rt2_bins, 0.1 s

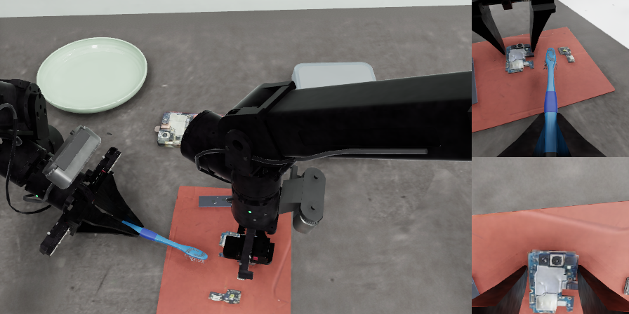R 251 -25 16, -1 0 -100, -97 26 1, 42. L 270 135 48, -38 -81 -45, -90 44 -2, 10. Camera -75 21 612, 63 -5 -78, -7 -100 0

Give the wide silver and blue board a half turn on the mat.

0 128 128 126 128 128 128 147 128 128 128 128 128 128 255
